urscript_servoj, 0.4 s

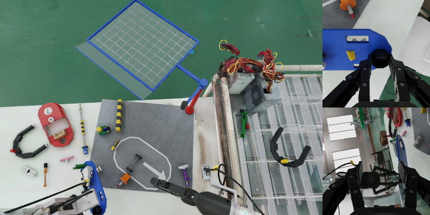R joints 55 -53 -33 54 -49 -68 79, 436 18 235, 32 93 -20, -17 -15 -97, 60. L joints -98 42 73 -79 82 79 -51, 334 223 131, -4 -35 -94, -85 -48 22, 29. Camera 447 23 918, 34 -3 -94, 3 -100 4
servoj([0.9559, -0.9194, -0.5694, 0.9383, -0.8494, -1.1786, 1.3764]) # right
rq_move(101) # right
servoj([-1.7090, 0.7247, 1.2772, -1.3710, 1.4308, 1.3705, -0.8890]) # left
rq_move(181) # left

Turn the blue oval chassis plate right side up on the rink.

servoj([-1.7912, 0.9172, 1.4263, -1.3653, 1.6271, 1.4995, -1.1266]) # left
rq_move(254) # left
